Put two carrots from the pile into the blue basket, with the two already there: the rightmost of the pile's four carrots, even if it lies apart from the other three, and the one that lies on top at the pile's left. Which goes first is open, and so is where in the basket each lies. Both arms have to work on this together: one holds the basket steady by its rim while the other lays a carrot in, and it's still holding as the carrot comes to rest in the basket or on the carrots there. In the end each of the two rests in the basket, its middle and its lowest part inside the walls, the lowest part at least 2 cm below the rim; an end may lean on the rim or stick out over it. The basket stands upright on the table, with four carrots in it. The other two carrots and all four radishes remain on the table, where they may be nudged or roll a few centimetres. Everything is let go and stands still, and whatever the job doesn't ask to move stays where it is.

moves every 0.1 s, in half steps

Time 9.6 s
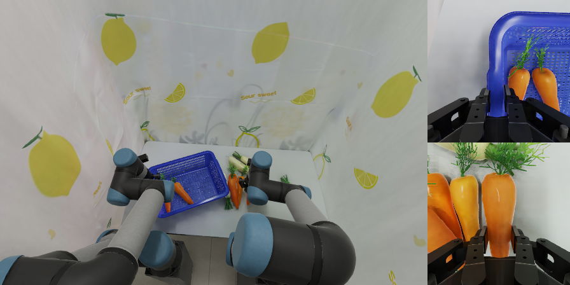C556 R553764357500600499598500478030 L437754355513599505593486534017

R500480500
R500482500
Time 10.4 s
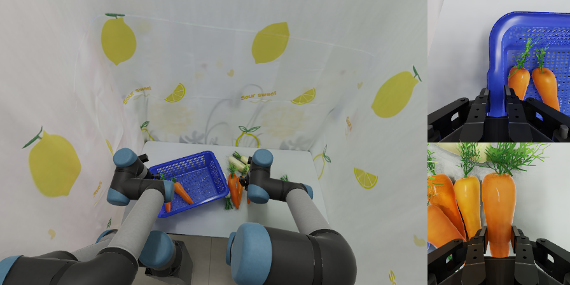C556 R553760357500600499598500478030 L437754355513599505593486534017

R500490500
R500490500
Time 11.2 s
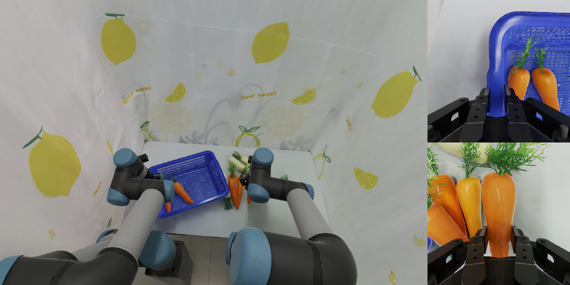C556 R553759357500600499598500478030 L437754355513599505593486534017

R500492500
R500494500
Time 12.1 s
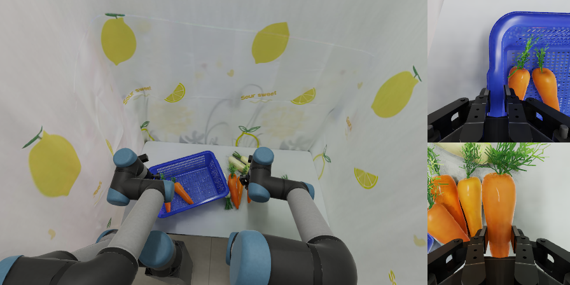C556 R553757357500600500598500479030 L437754355513599505593486534017

R430452524500442500490
R387426531500410500490
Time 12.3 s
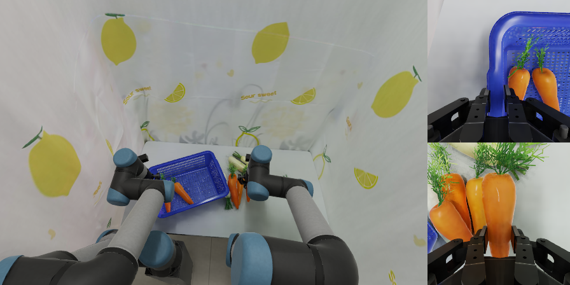C556 R550755358500600500599500489030 L437754355513599505593486534017

R346402530500384500490
R318386520500368500490
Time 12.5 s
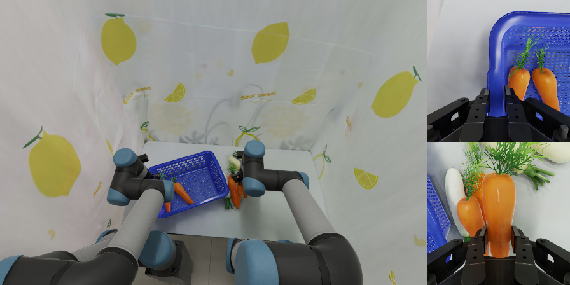C556 R542749361500600500599500512030 L437754355513599505593486534017

R308380505500364500490
R319388490500376500490
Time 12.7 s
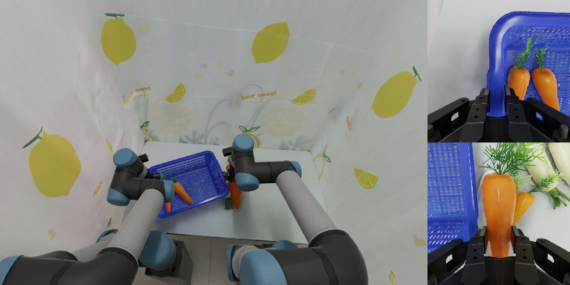C556 R531742362500600500592500539030 L437754355513599505593486534017

R355410484500402500490
R401440484500434500490
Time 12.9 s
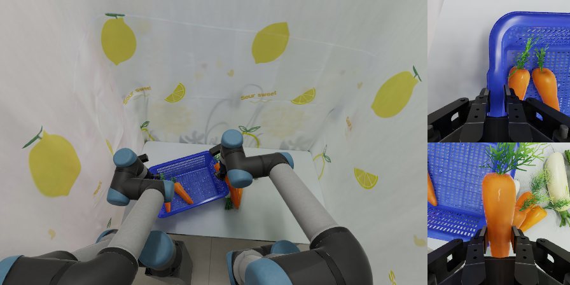C556 R521736361500600500581500559030 L437754355513599505593486534017

R441466487500460500490
R469484493500478500490
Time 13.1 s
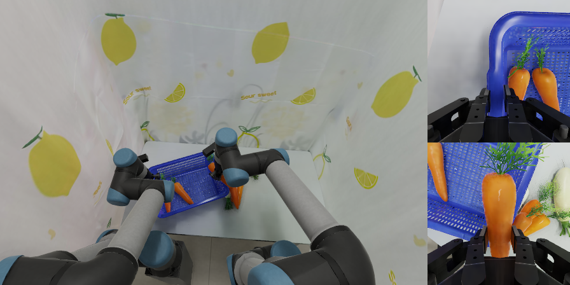C556 R517733360500600500575500567030 L437754355513599505593486534017

R485494495500490500490
R492500497
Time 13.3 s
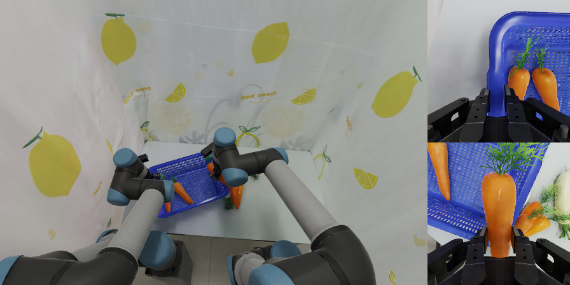C556 R516732360500600500573500569030 L437754355513599505593486534017

R495502498
hold
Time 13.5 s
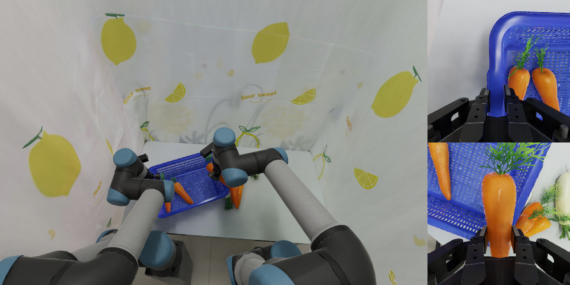C556 R515732360500600500572500569030 L437754355513599505593486534017

hold
hold
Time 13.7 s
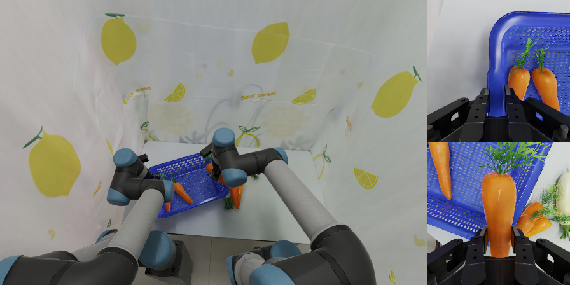C556 R515733360500600500572500569030 L437754355513599505593486534017

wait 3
R490512506500496500490
R461546516500482500490
R421592524500462500490
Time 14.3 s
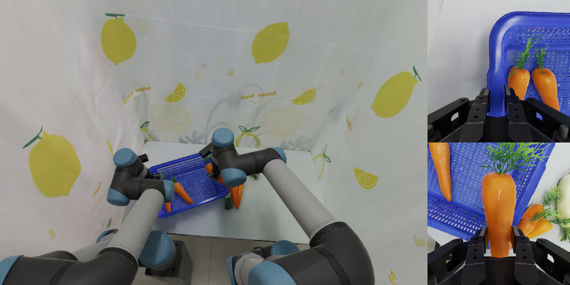C556 R514735360500600500571500571030 L437754355513599505593486534017

R382642524501444502490
R357678515501432502490
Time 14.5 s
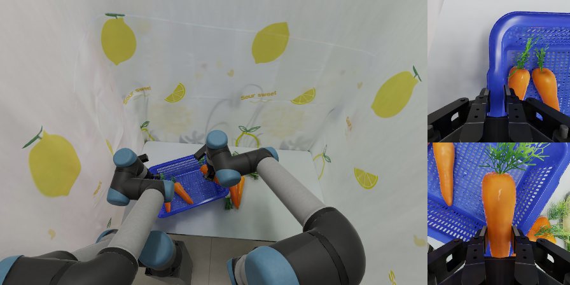C556 R509739362500600500566500575030 L437754355513599505593486534017

R355688499500430500490
R379664489500442500490
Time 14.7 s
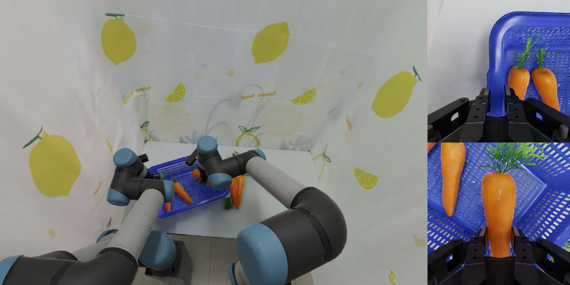C556 R498753363499600500551500586030 L437754355513599505593486534017

R416616485500458500490
R451572485500474500490
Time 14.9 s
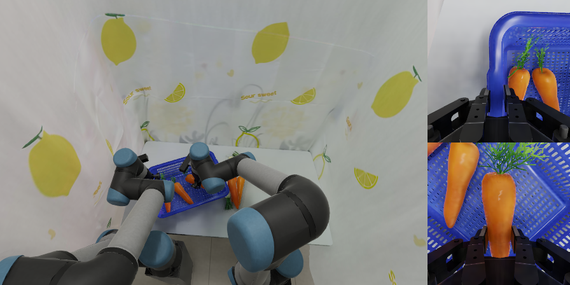C556 R492761363499600501542500591030 L437754355513599505593486534017

R476540488500486500490
R490520491500494500490
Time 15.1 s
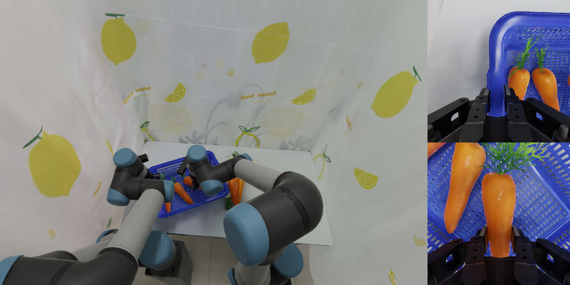C556 R490764362499600501539500592030 L437754355513599505593486534017

R498512494
R500506496
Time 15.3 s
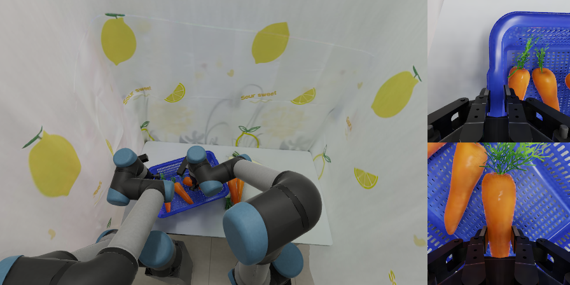C556 R490764362499600501538500592030 L437754355513599505593486534017

R500504496
R501502497
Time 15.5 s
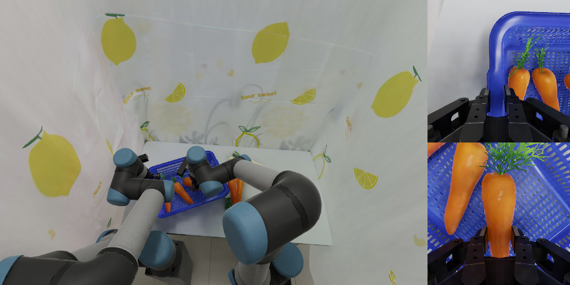C556 R490765362499600501538500592030 L437754355513599505593486534017

hold
hold
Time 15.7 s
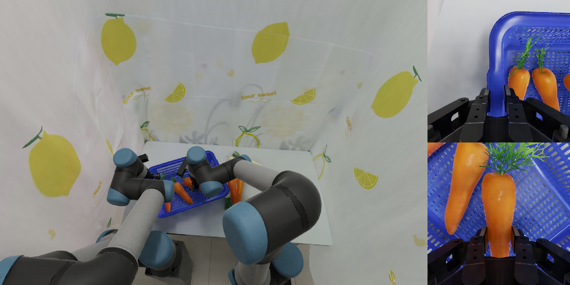C556 R490765361499600501538500592030 L437754355513599505593486534017

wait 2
R500510500
R500522500
R501524502
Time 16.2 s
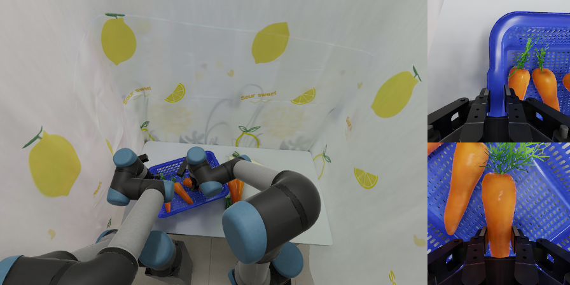C556 R490765361499600500538500592030 L437754355513599505593486534017

R501528502499500498490
R501530502
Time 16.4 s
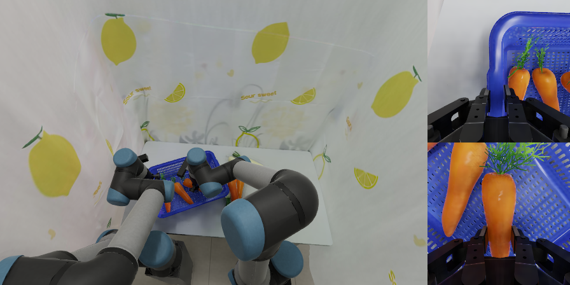C556 R490768361499600500538500592030 L437754355513599505593486534017

R503526501
R502522499
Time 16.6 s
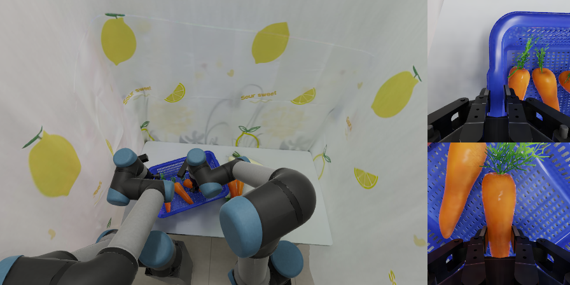C556 R490769361499600500538500593030 L437754355513599505593486534017

R500516500500500500517
R500510500500500500517
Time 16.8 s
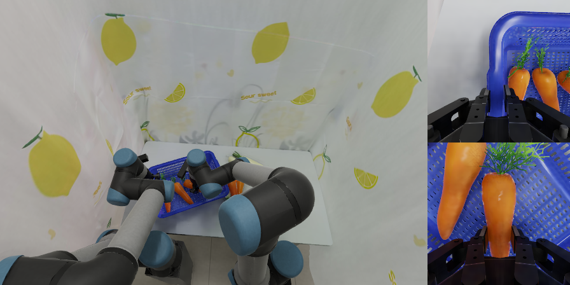C556 R490770361500600500538500593030 L437754355513599505593486534017

R500506500500500500517
R500504500500500500517
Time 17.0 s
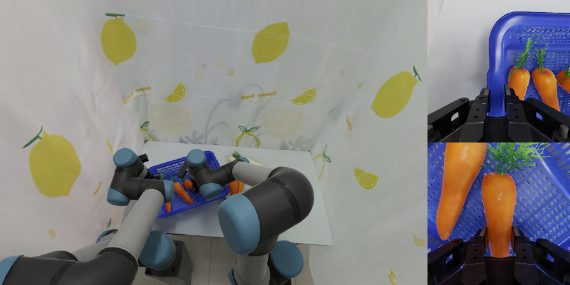C556 R490771361500600500538500593036 L437754355513599505593486534017

R500502500500500500517
R501502502500500500505
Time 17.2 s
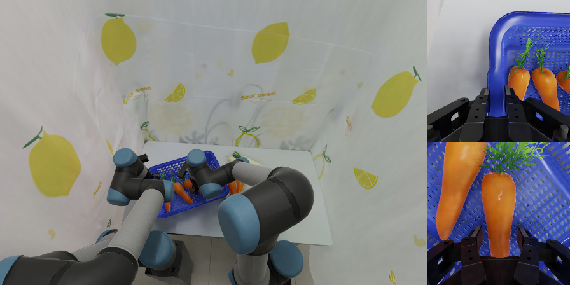C556 R490771361500600500538500593046 L437754355513599505593486534017

R501490502500500500506
R501476502500500500506
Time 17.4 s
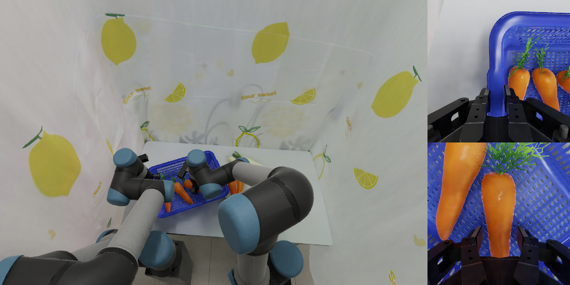C556 R490771361500600500538500593046 L437754355513599505593486534017

R501464502500500500506
R499454503500500500506
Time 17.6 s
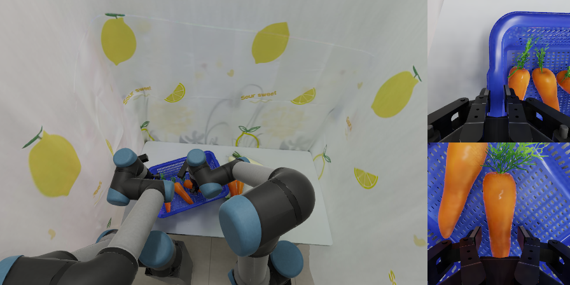C556 R490769361500600499538501593051 L437754355513599505593486534017

R499448503
R500448504
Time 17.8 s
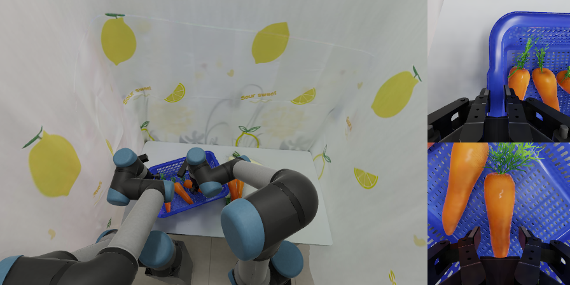C556 R490767361500600499538501593052 L437754355513599505593486534017

R500458504
R500470504
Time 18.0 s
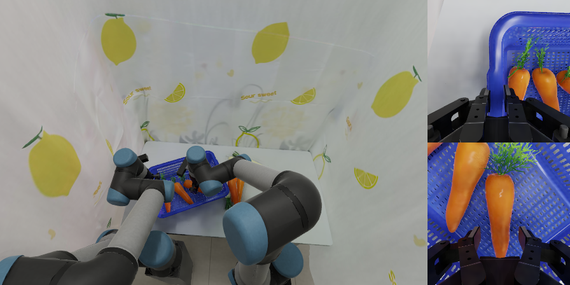C556 R490764361500600499538501593052 L437754355513599505593486534017

R500480504
R498486505
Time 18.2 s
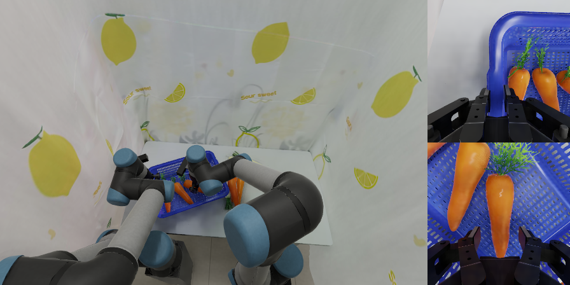C556 R490763361500600499538501593052 L437754355513599505593486534017

R498490505
R498492505
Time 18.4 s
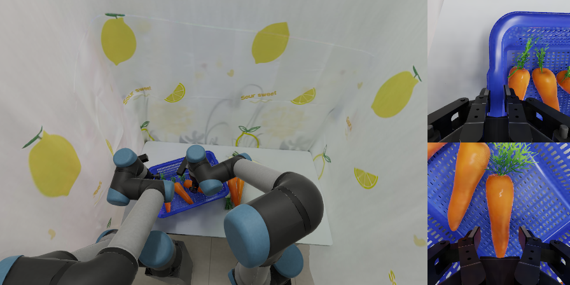C556 R490763361500600499538501593052 L437754355513599505593486534017

R500492504
R499494503
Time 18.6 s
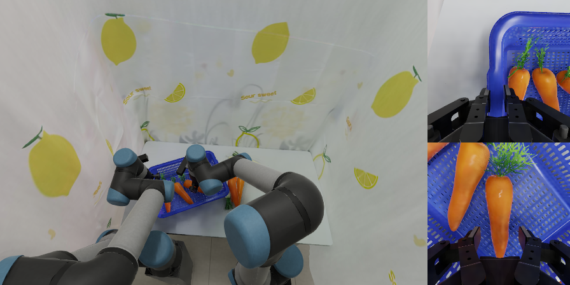C556 R490762361500600499538501593052 L437754355513599505593486534017

hold
hold
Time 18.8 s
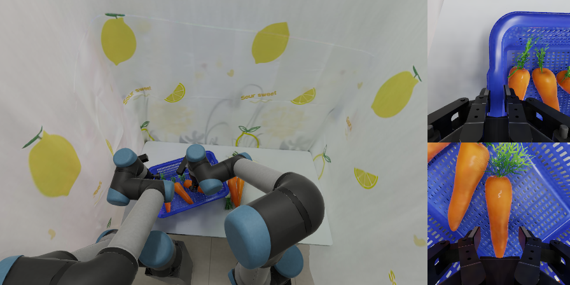C556 R490762361500600500538500593052 L437754355513599505593486534017

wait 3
R514490503497508503500
R549454508489528515500
